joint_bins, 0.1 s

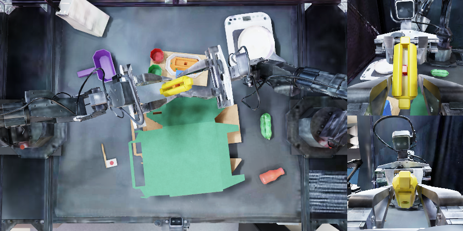R joints -32 4 43 -45 -73 30, 104 -16 258, -21 95 22, 98 22 -1, 35. L joints 11 -11 45 -13 -23 13, 96 17 240, 24 -95 -20, -97 -24 -3, 35. Camera 2 4 852, 4 1 -100, 0 -100 -1

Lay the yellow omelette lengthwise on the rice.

128 128 128 128 128 128 107 128 128 128 128 128 128 109
